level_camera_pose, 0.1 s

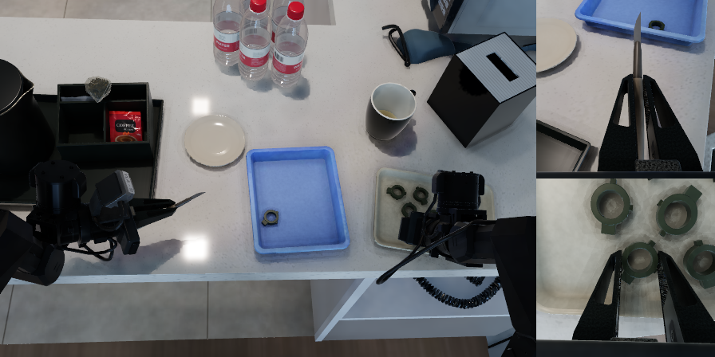R 349 869 370, 6 89 45, 99 1 -15, 26. L -102 796 365, 88 31 36, 38 0 -93, 8. Camera 885, 7 88 47, 100 -8 0
R587717342506589545599501485026 L475699341588531536538500407008

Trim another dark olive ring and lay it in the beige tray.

R588718342506589545599501485000 L475699341588531536538500407000
